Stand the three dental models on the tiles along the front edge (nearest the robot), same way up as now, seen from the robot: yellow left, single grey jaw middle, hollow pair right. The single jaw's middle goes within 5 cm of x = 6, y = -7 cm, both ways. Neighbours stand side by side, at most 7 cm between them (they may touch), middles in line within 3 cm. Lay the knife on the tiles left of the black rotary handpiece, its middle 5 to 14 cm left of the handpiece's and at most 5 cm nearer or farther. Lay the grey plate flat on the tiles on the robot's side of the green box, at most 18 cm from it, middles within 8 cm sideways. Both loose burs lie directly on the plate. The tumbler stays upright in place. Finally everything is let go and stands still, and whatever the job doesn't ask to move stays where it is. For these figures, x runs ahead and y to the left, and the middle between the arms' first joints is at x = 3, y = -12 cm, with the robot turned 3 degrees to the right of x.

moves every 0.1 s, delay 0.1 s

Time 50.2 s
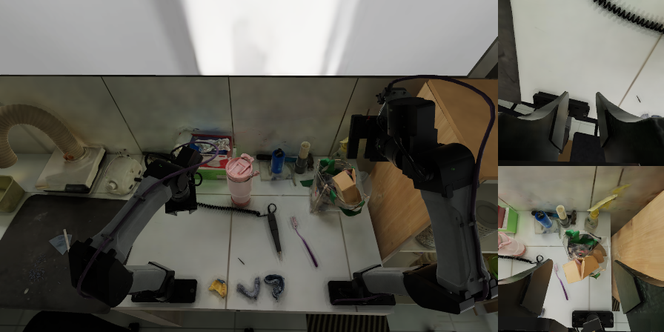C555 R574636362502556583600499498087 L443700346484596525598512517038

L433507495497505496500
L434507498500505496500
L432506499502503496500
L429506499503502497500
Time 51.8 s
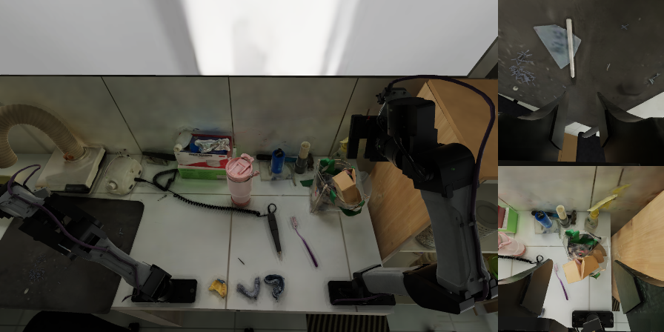C555 R574636362502556583600499498087 L341720335490599513586502551038

L483519505505501500500
L489507507505502501500
L491498508505502502500
L492497508505502502500
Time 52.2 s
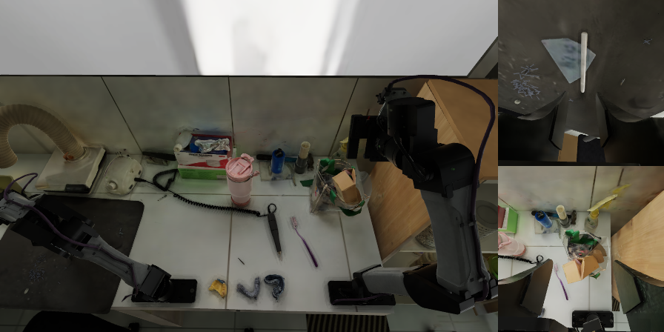C555 R574636362502556583600499498087 L337727334492599513585500552038

L493498508505502501500
L495499507505502501500
L496500506504501501500
L497501503
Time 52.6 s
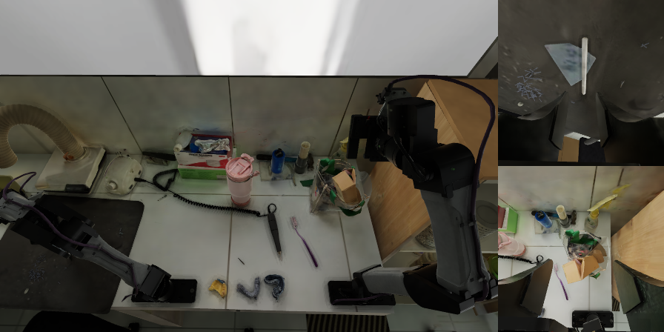C555 R574636362502556583600499498087 L336727335491598516586500551038

L498501502
L500501500
hold
hold
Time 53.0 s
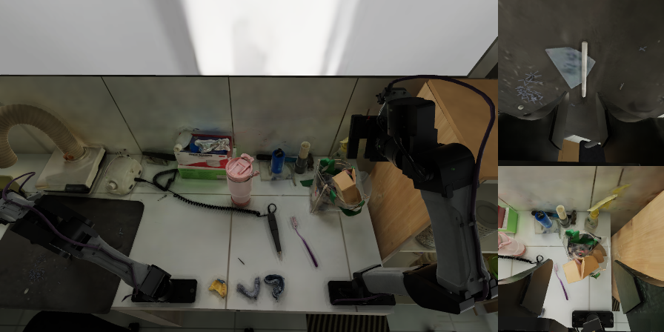C555 R574636362502556583600499498087 L335727336490598517586499551038

hold
L496509504500500502500
L492519510501500504500
L496528507500500502500
L505536502499500498500
L511533498498500496500
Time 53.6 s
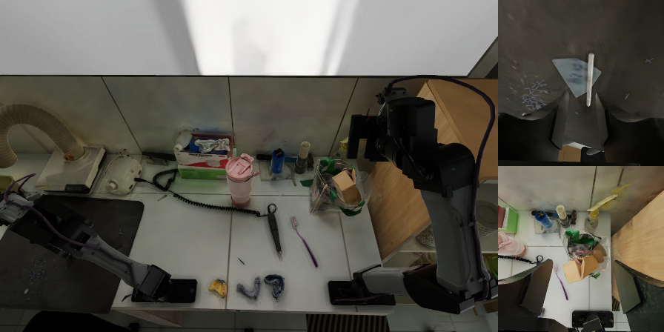C555 R574636362502556583600499498087 L332731337487597519586502551038

L512526498498500496500
L509516499
L508510500
L508508500
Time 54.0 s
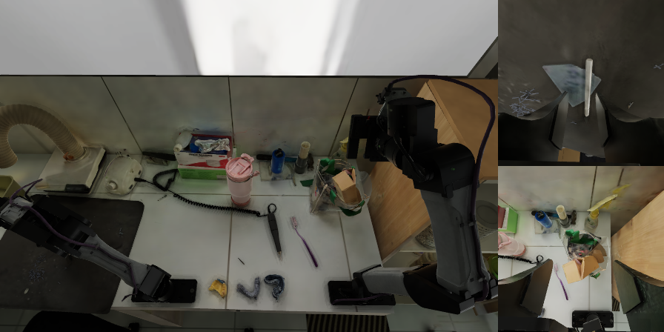C555 R574636362502556583600499498087 L333736337488598518586501551038

L509508499498500497500
L510508499498500497500
L510508499498500497500
L510507499498500497462
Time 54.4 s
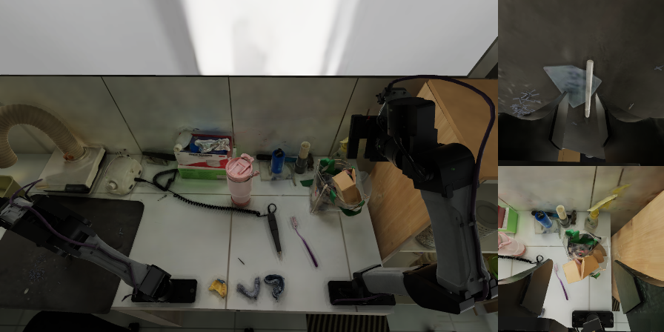C555 R574636362502556583600499498087 L333737337489598518586501551038

L507505500499500498462
L504502501499500499481
L502501500499499500492
L502501500499499500492
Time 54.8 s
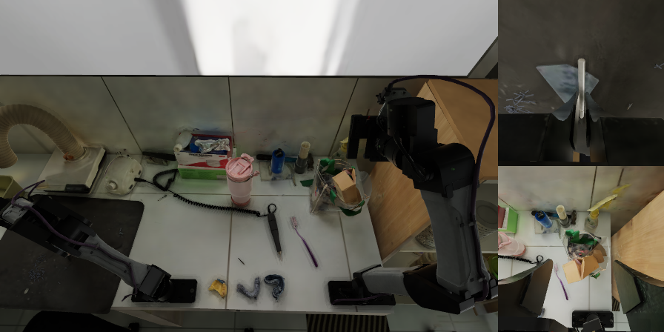C555 R574636362502556583600499498087 L335738336490598518586500551008

L502501500499499499492
L502497500
L502493500
L501489500
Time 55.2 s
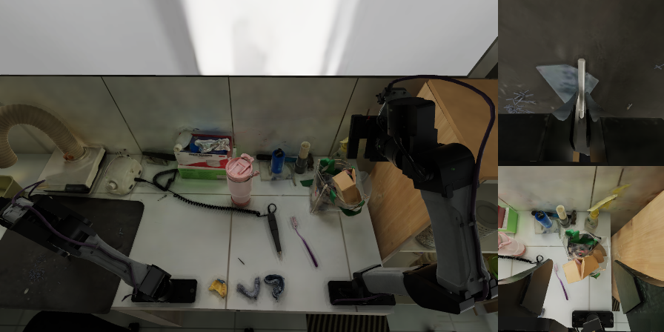C555 R574636362502556583600499498087 L335738336490598517586500551008

L501485501
L500485501
L500486500
L499486500
L497486499
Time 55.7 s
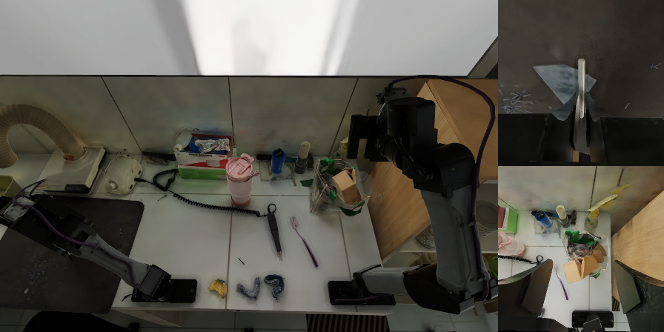C555 R574636362502556583600499498087 L336738337491598517586499551008

L497486499
L497486499
L496487499
L497490499
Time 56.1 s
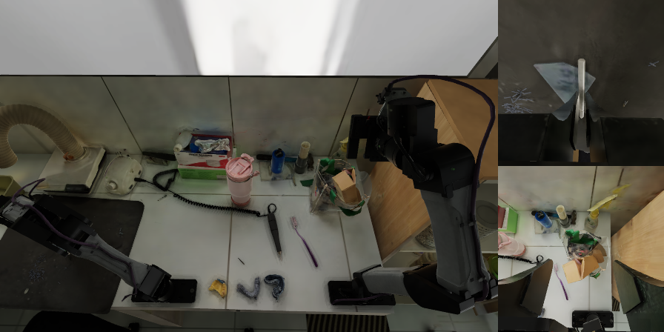C555 R574636362502556583600499498087 L336737337491598516586499551008

L498493499
L498495499
L497495499
L497495500
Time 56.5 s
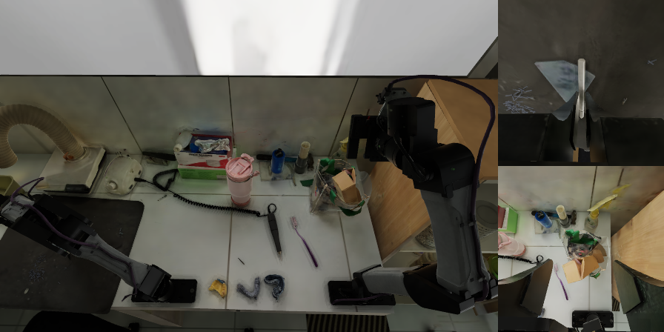C555 R574636362502556583600499498087 L336736337492598516586499551008

L497495500
L497495501
L498495501
L498496501
L499497500
hold
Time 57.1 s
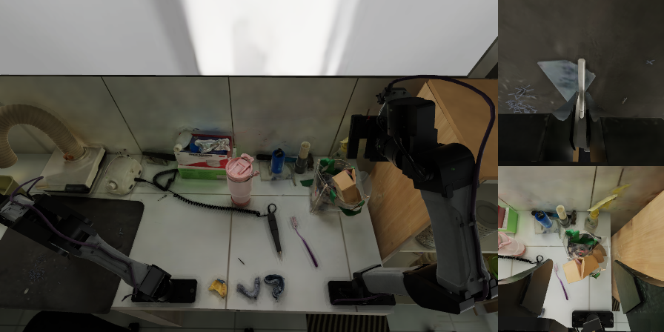C555 R574636362502556583600499498087 L335735337491598517586499551008

hold
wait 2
L508488498499507499492
L516474496498514498492
L536461497497526499492
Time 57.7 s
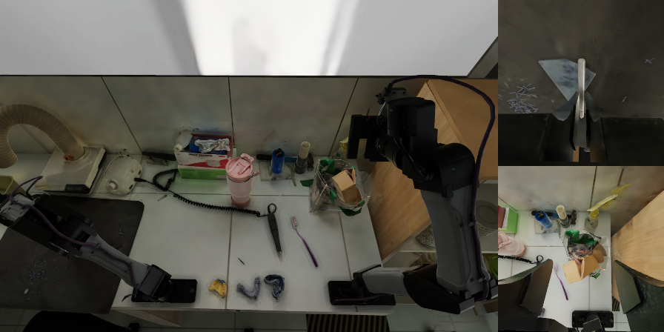C555 R574636362502556583600499498087 L336733337491598517587500550008

L553454499497537500492
L574461502496545499492
L588476500493549495492
L593494497491549492492
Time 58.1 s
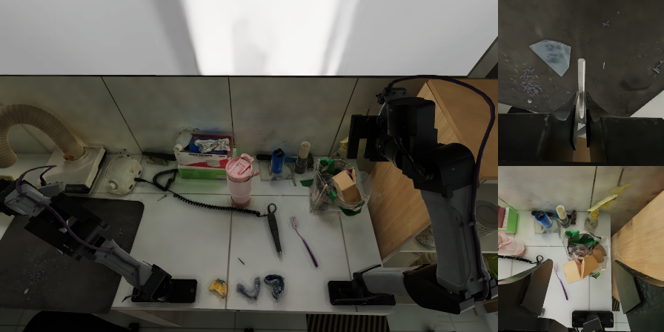C555 R574636362502556583600499498087 L349716338490598519598506521008

L592504495490549491492
L591509494490549491492
L590510495490548491492
L588511494490548491492
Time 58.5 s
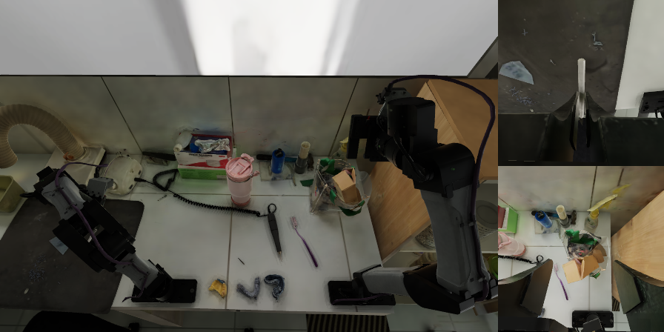C555 R574636362502556583600499498087 L378713340502599514596502472008

L587512492491547491492
L586511489492547492492
L584510487493546492492
L583510487493546492492
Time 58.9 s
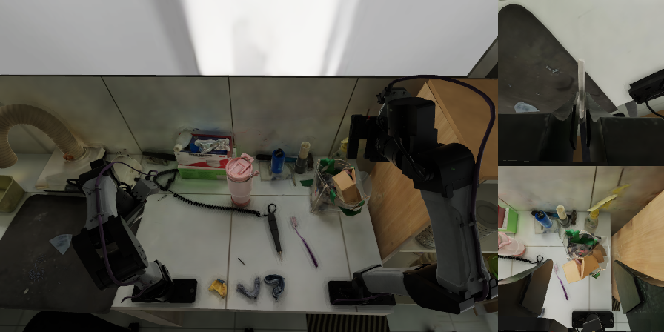C555 R574636362502556583600499498087 L405713342510599507571498429008

L581511486493545492492
L580512485493545492492
L578512483493545493492
L577511482494546494492
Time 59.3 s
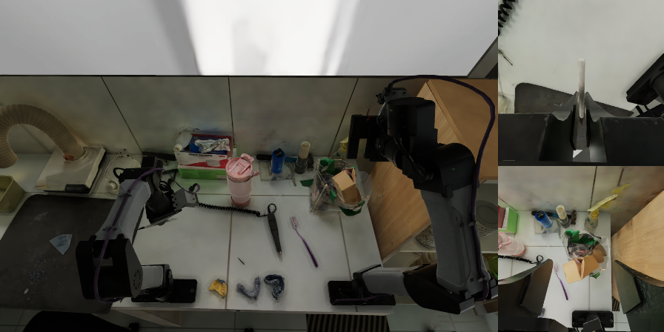C555 R574636362502556583600499498087 L431714343515599500527496404008

L577511482495546494492
L577513484497547495492
L578514489498548495492
L581515496501549495492
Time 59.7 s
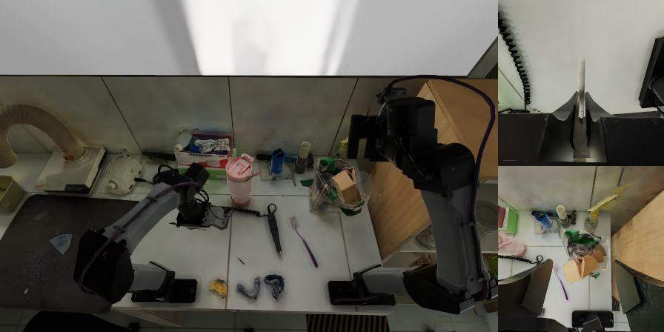C555 R574636362502556583600499498087 L456715338516598490475494403008

L584515501503549494492
L584521500503547494492
L583527498503546494492
L573533496502539495492
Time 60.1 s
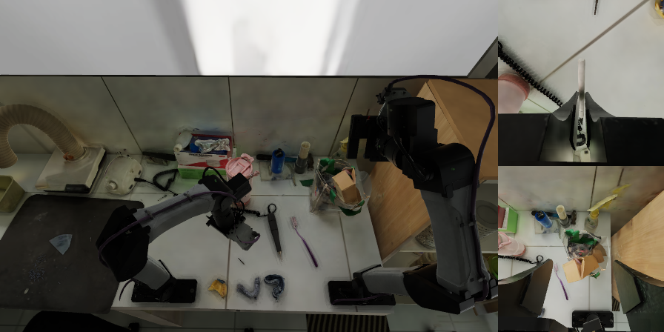C555 R574636362502556583600499498087 L481718336513598485431498427008

L564537494502533496492
L544537494500523498492
L528537493499516499492
L516531496499510500492
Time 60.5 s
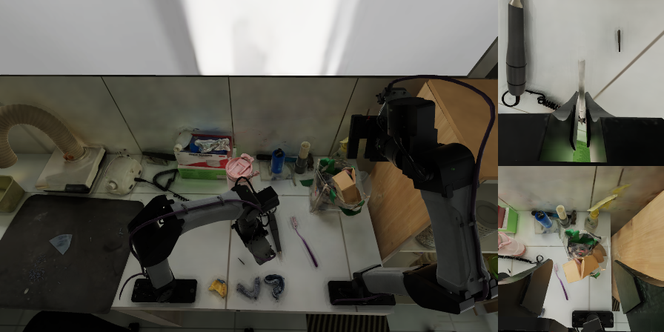C555 R574636362502556583600499498087 L499727334511598483413501451008

L510528497499507500492
L504529496498505502492
L500531494497504503492
L495533492496504504492
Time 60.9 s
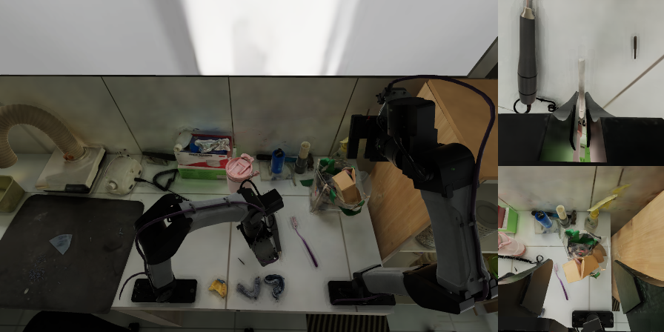C555 R574636362502556583600499498087 L503730335513598485411505455008

L492533490496504505492
L493529490496504505492
L494524491496504505492
L495522492496504504492
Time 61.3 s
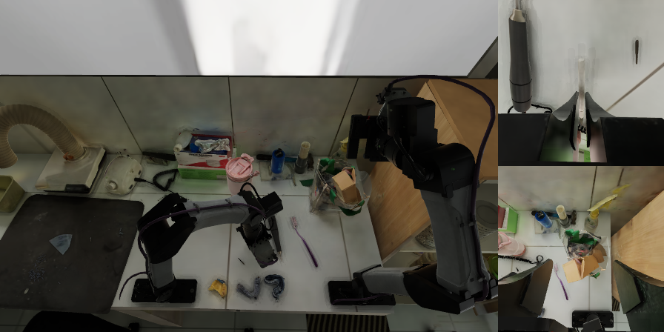C555 R574636362502556583600499498087 L502734335512598484411504455008

L495520492496504504492
L495520492496504504492
L494520491496504505492
L495518492496503504492
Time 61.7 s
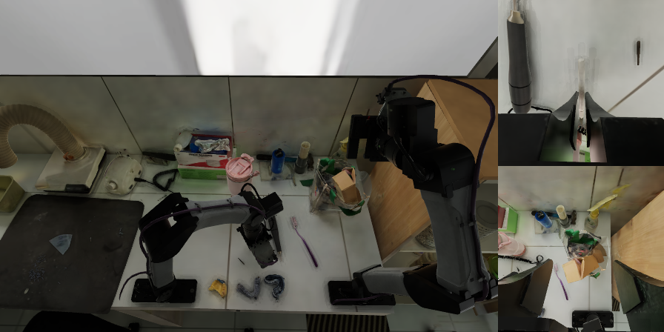C555 R574636362502556583600499498087 L502735335511598484410503456008

L497510494498502502492
L500503497
hold
hold
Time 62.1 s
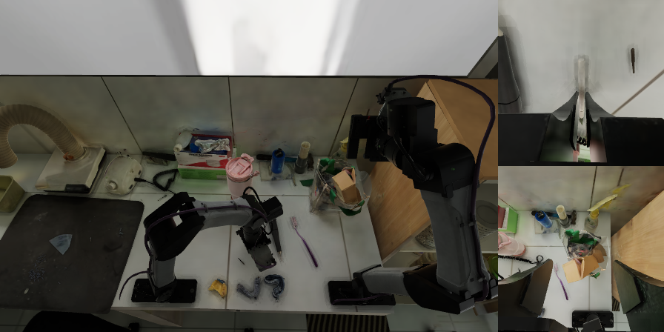C555 R574636362502556583600499498087 L501739333508598481409499458008

hold
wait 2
L499499500500500500517
L499499500500500500517
L499499500500500500515
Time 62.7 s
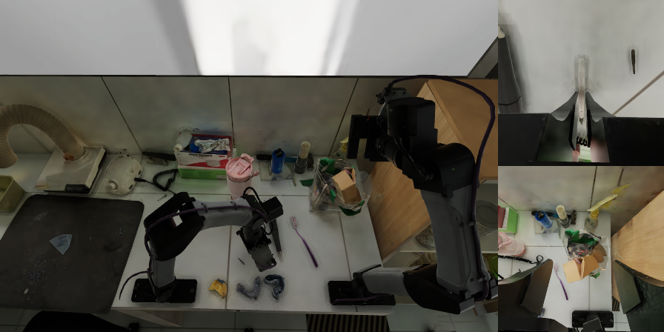C555 R574636362502556583600499498087 L501739333508598481409499458016

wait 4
L489482497498494503500
L479466495496487507500
L460452499495474507500
L448444505496462505500
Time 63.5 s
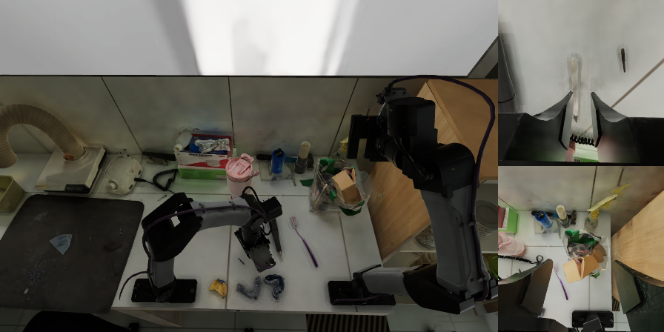C555 R574636362502556583600499498087 L498736331506598479411496455024

L434449509497454505500
L424460504495451506500
L418476497492451509500
L419483495492452510500
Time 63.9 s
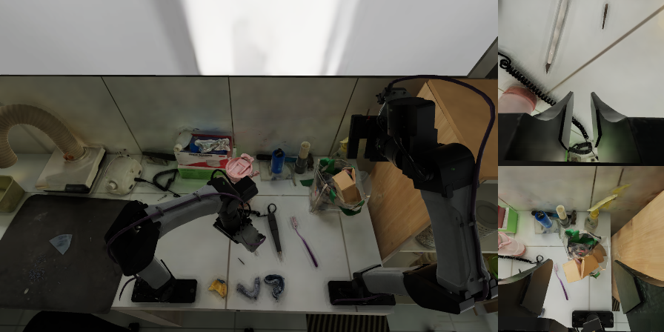C555 R574636362502556583600499498087 L480721337515598484438497422024

L421487496492452510500
L422489498493453509500
L422491499494452509500
L422493500494452510500
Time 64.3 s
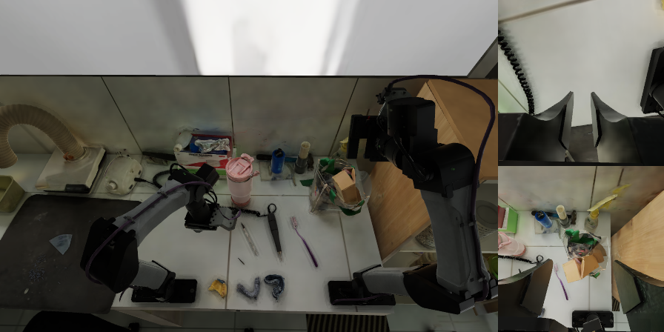C555 R574636362502556583600499498087 L456717339518597487484490402024

L423494499495452510500
L424494498495452510500
L425493497496452510540
L426491496496452509540
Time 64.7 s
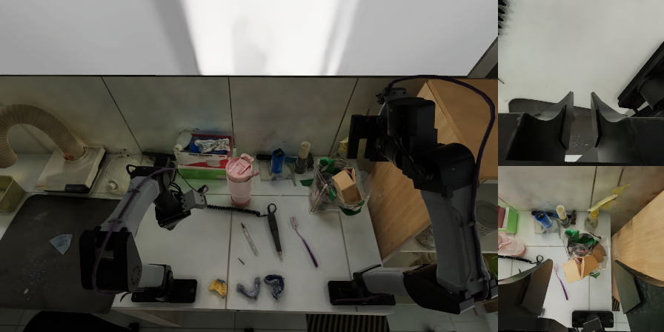C555 R574636362502556583600499498087 L432716341518598494536488407032

L426490498497451509540
L426490501497451508524
L424491501497450508517
L422492502498450507505
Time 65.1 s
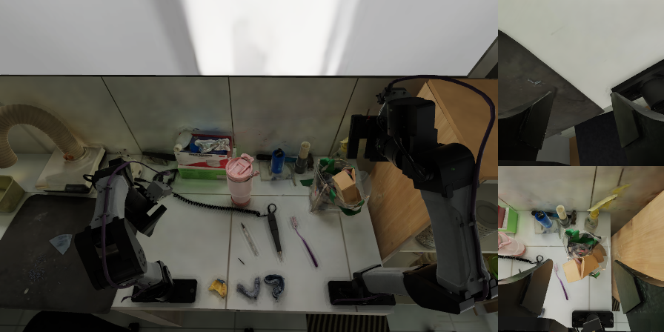C555 R574636362502556583600499498087 L409715340515599501578489438084

L420491503500449508500
L419491504501448509500
L417491505503448509500
L416492505504448510500
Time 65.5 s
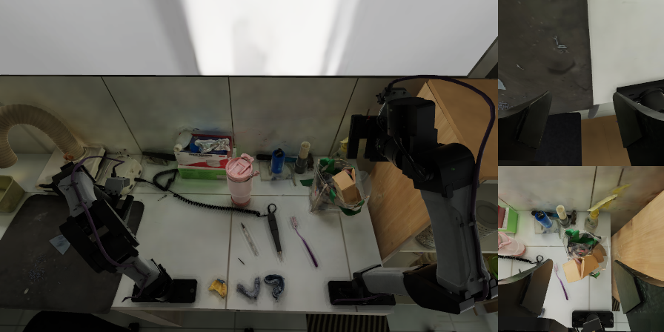C555 R574636362502556583600499498087 L386713339510599506599492485086

L414494504505447510500
L414496503506446510500
L411503502506446510500
L409509500506446510500
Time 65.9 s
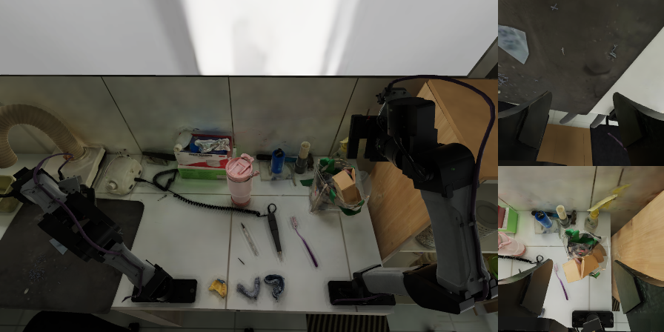C555 R574636362502556583600499498087 L362712340499599514594496535086

L414522499505451509500
L420531499504456508500
L441536498501468505500
L458536497500478504500
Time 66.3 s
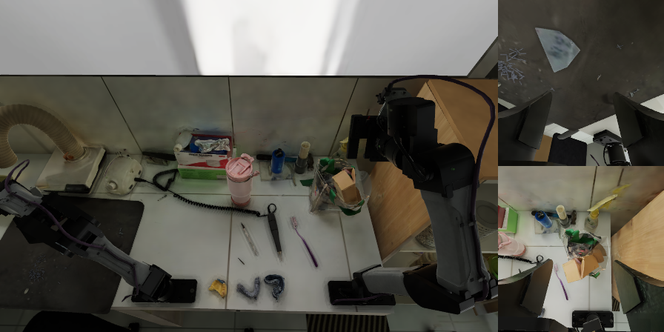C555 R574636362502556583600499498087 L340721339490598515570497572086

L472522497499486504500
L478509498499491505500
L481503497499493505500
L482502496499494505500
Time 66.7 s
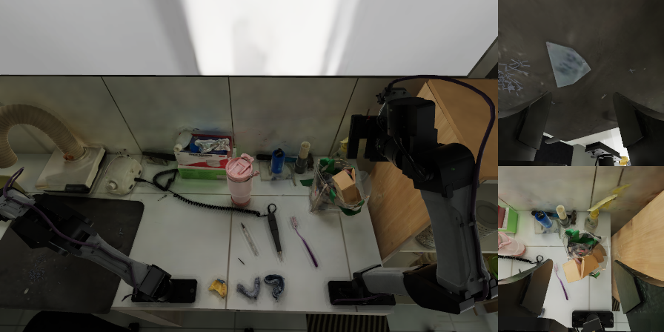C555 R574636362502556583600499498087 L336727339489598514562496578086

L483502496499494505500
L483503496498494505500
L485502497499495504500
L489501498499497503500
